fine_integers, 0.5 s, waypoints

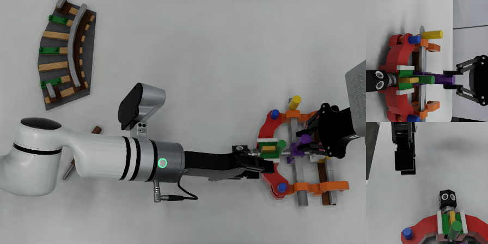R 332 -195 114, 0 52 -86, 100 1 0, 18. L 269 -102 161, 3 -90 -44, 1 -44 90, 31. Camera 110 14 790, 35 0 -93, 0 -100 0
33211,-19526,11360,-19064,-19235,-5285,1787,26890,-10218,16138,20233,362,258,3138

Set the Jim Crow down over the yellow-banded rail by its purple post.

33122,-19472,10713,-19178,-19199,-5312,0,26870,-10208,16111,20239,337,263,3160
